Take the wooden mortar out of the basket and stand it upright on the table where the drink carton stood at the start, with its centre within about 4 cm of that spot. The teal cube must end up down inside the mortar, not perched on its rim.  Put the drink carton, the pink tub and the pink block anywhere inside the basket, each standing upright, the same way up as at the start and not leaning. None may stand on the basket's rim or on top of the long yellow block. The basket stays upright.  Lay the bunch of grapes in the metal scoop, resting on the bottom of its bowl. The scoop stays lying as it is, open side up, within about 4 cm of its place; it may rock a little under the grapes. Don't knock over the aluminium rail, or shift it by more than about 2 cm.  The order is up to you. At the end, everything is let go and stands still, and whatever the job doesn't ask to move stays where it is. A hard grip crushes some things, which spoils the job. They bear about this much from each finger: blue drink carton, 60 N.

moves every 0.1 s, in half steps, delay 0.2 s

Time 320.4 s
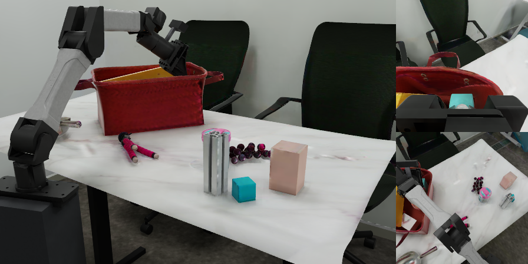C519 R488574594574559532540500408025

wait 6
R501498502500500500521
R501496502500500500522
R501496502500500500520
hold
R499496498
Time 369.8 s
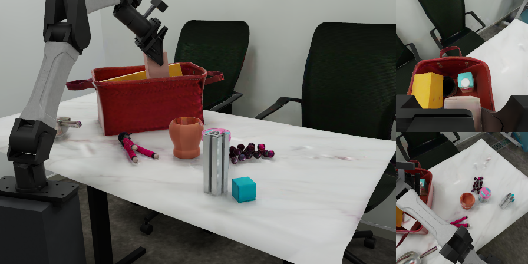C519 R468560589566568531533512406057

R502612523485494506490
R500598517486494505490
R503596510484494505490
R506584508488494504490
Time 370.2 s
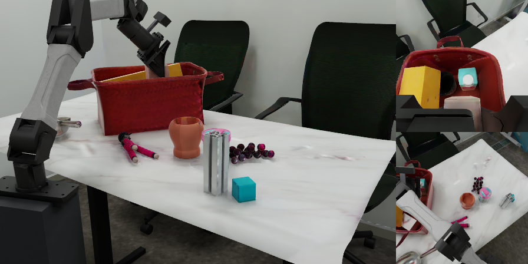C519 R468570591564571530534509407057

R508580511490496503490
R509578506488496504490
R510574503488498504490
R507560502490498503490
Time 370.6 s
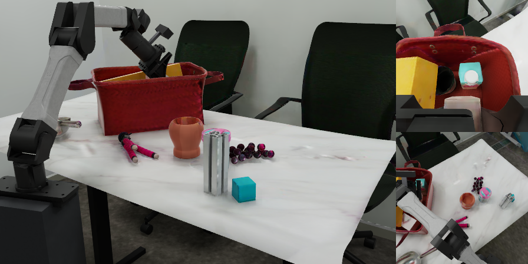C519 R469578592562573530537506407057

R507554502491498502490
R505552504493498500490
R505554504491500502490
R504556499490500503490
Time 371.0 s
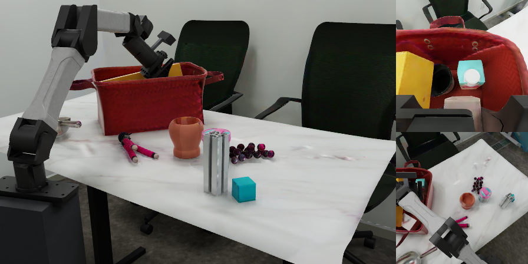C519 R470583592561574529538505407057

R506554501491500502490
R508552501492500503490
R506546501494500502490
R504544502494498502490
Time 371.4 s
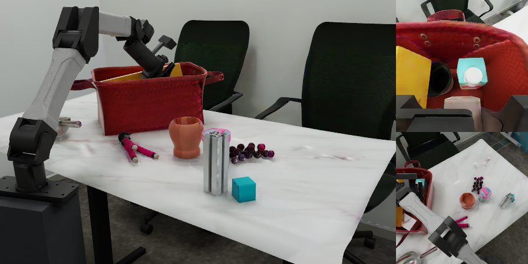C519 R470586592561575527538503407057

R503540500494498502490
R501536502493498500490
R501534502
R504534502
